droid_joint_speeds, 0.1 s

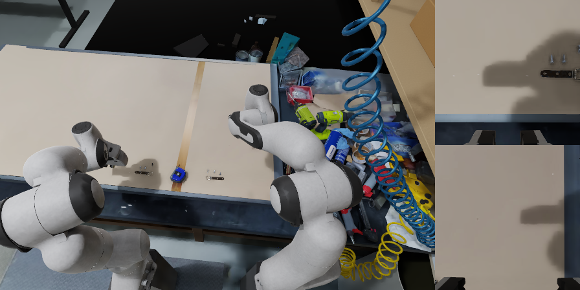R joints 18 10 -2 -116 -2 130 60, 576 -147 228, 7 -2 -100, 4 -100 2, 69. L joints 15 -10 12 -153 4 143 68, 371 483 153, 0 0 -100, -1 -100 0, 19. Camera -127 -40 1154, 55 3 -83, 9 -100 2

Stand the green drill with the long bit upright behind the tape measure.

[-0.34, 0.19, -0.14, 0.23, 0.13, 0.04, -0.88, 0.00, 0.00, 0.00, 0.00, 0.00, 0.00, 0.00, 0.00, 0.75]
